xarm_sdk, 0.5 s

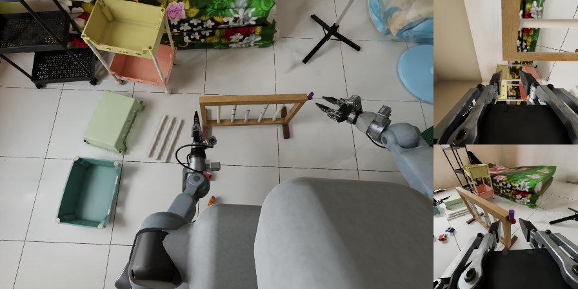R 528 -285 341, 61 67 -42, 74 -68 0, 41. L 459 219 288, 99 10 0, 0 -1 -100, 36. Camera 75 114 1201, 28 1 -96, 6 -100 0
right.set_servo_cartesian([528.2, -284.8, 340.6, -179.3, -65.2, 46.8])
right.set_gripper_position(341)
left.set_servo_cartesian([459.0, 219.1, 287.8, -90.2, -0.8, -84.2])
left.set_gripper_position(303)

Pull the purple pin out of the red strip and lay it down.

right.set_servo_cartesian([531.2, -289.0, 339.1, -179.5, -64.8, 46.8])
right.set_gripper_position(333)
left.set_servo_cartesian([459.1, 218.9, 288.9, -90.0, -0.6, -84.3])
left.set_gripper_position(291)
